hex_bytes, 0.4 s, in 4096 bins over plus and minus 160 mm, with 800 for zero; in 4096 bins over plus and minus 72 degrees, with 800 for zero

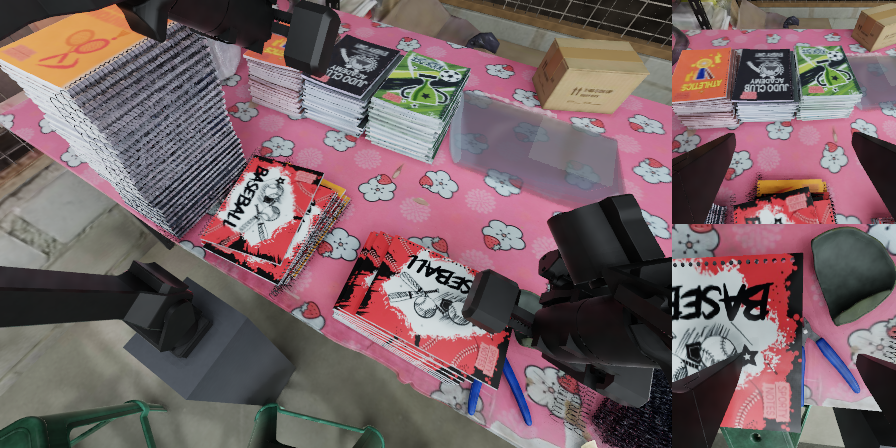R 232 421 84, -3 99 17, 87 11 -48, 86. L -58 218 411, 41 62 66, 85 -1 -52, 86. Camera 516, -1 85 52, 100 1 0

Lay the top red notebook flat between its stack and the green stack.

7F07C78839ED920866423800800800800800800000
